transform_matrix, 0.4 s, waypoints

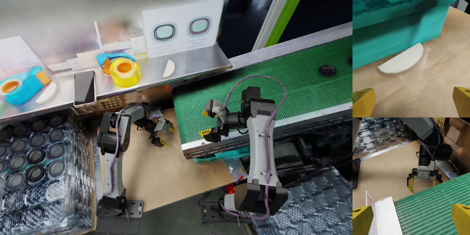R 262 -114 318, 16 86 -49, 98 -18 0, 78. L 329 29 55, -27 -84 -46, -96 29 3, 78. Camera -90 -33 927, 52 3 -85, 3 -100 -2
right matrix: 0.088 0.984 0.157 0.262 0.479 -0.180 0.859 -0.114 0.874 0.000 -0.487 0.318; gripper: 0.078
left matrix: -0.113 -0.955 -0.272 0.329 -0.448 0.294 -0.844 0.029 0.887 0.026 -0.462 0.055; gripper: 0.078

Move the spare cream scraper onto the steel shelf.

right matrix: 0.091 0.983 0.158 0.262 0.480 -0.182 0.858 -0.113 0.873 -0.002 -0.488 0.318
left matrix: -0.138 -0.941 -0.309 0.334 -0.439 0.338 -0.832 0.013 0.888 0.021 -0.460 0.048
